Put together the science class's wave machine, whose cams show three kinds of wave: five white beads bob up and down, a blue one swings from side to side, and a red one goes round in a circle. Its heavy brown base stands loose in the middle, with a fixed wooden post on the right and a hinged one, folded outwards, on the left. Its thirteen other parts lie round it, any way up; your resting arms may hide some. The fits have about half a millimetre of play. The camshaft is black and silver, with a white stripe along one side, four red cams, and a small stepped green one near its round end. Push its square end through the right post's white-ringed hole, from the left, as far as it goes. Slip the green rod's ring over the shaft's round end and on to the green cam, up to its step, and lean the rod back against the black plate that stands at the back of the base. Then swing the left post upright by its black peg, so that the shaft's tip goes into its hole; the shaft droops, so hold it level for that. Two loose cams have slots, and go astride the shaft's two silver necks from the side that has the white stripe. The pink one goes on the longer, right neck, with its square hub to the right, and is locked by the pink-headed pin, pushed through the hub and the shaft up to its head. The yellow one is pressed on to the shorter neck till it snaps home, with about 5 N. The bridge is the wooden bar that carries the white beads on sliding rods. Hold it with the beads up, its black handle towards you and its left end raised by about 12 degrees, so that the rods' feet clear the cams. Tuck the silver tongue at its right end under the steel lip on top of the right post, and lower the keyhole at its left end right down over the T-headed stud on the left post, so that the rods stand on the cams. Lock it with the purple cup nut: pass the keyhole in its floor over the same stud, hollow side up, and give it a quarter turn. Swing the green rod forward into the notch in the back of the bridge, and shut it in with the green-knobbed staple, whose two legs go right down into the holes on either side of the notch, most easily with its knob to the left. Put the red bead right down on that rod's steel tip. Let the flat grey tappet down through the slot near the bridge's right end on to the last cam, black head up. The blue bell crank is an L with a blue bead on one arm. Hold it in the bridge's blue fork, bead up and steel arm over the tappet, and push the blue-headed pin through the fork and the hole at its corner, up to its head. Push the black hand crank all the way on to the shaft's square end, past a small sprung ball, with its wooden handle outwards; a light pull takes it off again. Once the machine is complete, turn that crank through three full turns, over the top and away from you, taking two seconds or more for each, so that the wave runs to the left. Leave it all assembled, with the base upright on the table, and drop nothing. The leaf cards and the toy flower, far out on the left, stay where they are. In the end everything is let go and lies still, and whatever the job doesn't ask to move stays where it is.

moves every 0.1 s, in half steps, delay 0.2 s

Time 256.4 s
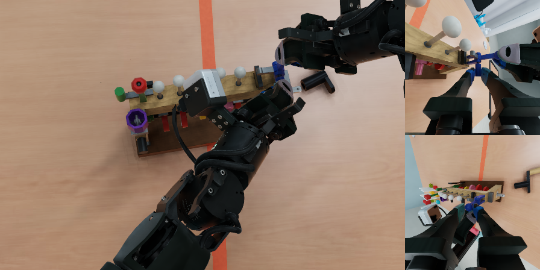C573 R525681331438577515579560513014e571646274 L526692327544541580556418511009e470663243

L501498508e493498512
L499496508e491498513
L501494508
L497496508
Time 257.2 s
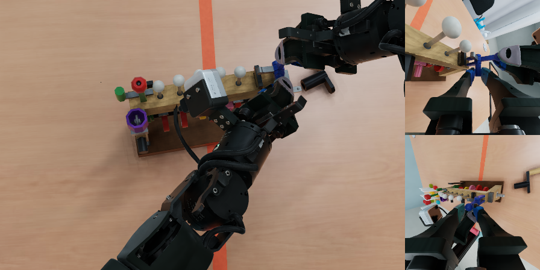C573 R525681331438577515579560513014e571646274 L526692328543540581556418511009e470663244

L500500498
hold
R500500500500500500514
R500500500500500500512
R500500500500500500509
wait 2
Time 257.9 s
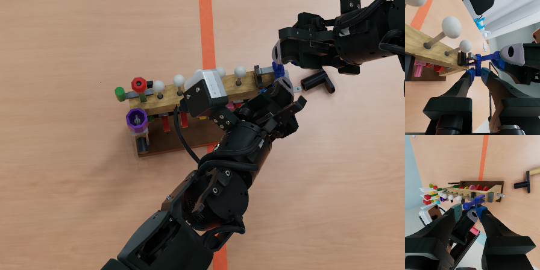C573 R525681331438577515579560513024e571646274 L526692328542540581556418511009e470663244

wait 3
R510484501 L500500500500500500514
R518470499500502502500 L500500500500500500512
R532478502508504495500 L500500500500500500509
R538496503513506489500
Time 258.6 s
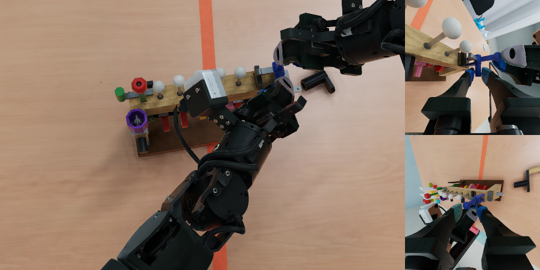C573 R527679330438577515579560513024e572645273 L526692328542540581555418511020e470663244

R542542503522508476500 L493492487
R544578505531510466500 L486486475
R538596501533502466500 L478486468498500504500
R532604496533494466500 L476488466497502508500
